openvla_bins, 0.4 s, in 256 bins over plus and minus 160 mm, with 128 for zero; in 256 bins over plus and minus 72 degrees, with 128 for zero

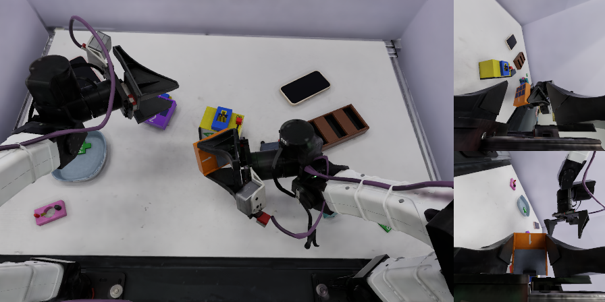R -42 22 588, -99 14 4, -13 -78 -61, 72. L -121 -115 579, 81 -43 40, 32 -25 -91, 95. Camera 698, 3 -44 -90

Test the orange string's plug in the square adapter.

146 148 148 79 154 135 83 128 128 128 127 128 128 254
